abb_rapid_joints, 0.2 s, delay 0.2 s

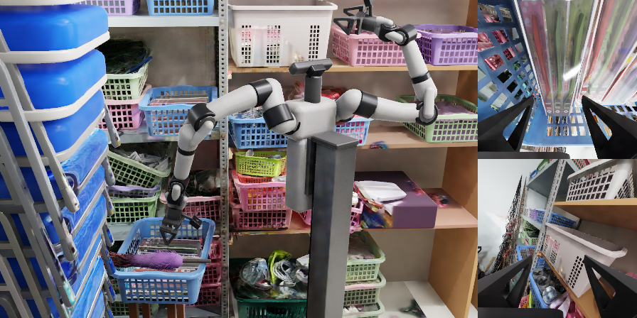R joints -152 128 -54 -132 119 53 -16, 103 -193 915, 88 43 20, 36 -88 31, 89. L joints -55 69 -105 -79 -40 -4 -16, 294 460 106, 14 16 -98, -75 66 0, 82. Torso joints 706. Base. Camera -1288 1222 1061, 77 -53 -34, -57 -82 0
T_ROB_R: MoveAbsJ [-151.8,127.9,-54.3,-131.5,119.3,52.7,-15.8], vmax, fine, tool0;
T_ROB_R: g_MoveTo 89.2;
T_ROB_L: MoveAbsJ [-55.0,69.3,-105.2,-78.7,-40.3,-3.7,-16.2], vmax, fine, tool0;
T_ROB_L: g_MoveTo 82.3;
Set_torso [706.0];
Set_base [0.0,0.0,0.0];

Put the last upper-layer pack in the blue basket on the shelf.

T_ROB_L: MoveAbsJ [-49.2,64.9,-102.1,-71.9,-40.1,-3.6,-13.9], vmax, fine, tool0;
T_ROB_L: g_MoveTo 81.6;
